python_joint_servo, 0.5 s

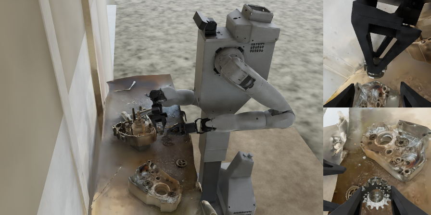R joints -4 -1 34 111 25 -50 71, 382 209 219, -4 85 -53, 98 -8 -20, 35. L joints -52 3 3 -139 -42 3 10, 330 223 216, 97 -8 -21, -21 -68 -70, 58. Camera 518 1582 1319, -9 -82 -56, -99 10 0
right.servo_j([-0.077, -0.020, 0.599, 1.935, 0.435, -0.877, 1.233])
right.gripper.move(0.035)
left.servo_j([-0.907, 0.058, 0.056, -2.432, -0.735, 0.061, 0.170])
left.gripper.move(0.058)

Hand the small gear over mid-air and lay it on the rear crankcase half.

right.servo_j([-0.077, -0.020, 0.599, 1.935, 0.435, -0.878, 1.233])
right.gripper.move(0.029)
left.servo_j([-0.811, 0.067, 0.050, -2.403, -0.736, 0.111, 0.213])
left.gripper.move(0.053)
